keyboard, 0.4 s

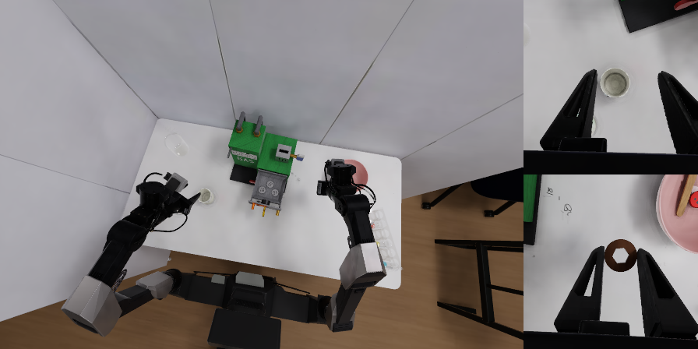R 248 783 189, 6 89 46, 100 -3 -7, 26. L -238 711 147, 36 73 58, 84 1 -54, 54. Camera 952, 0 96 27, 100 0 0

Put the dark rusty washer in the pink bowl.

R> d40 f11 w7 k1 e2 j1 x11 L> d41 f12 w11 k2 e7 j2 x7
